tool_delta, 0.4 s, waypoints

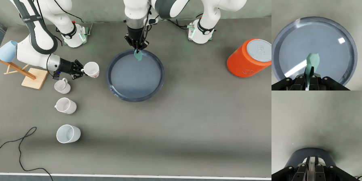R -357 774 404, 63 78 5, -8 -1 100, 13. L -23 617 453, -1 100 -7, 86 -3 -52, 7. Camera 936, -5 94 34, 100 5 0

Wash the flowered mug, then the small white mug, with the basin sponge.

R584528533528500534487 L500500500500500500493
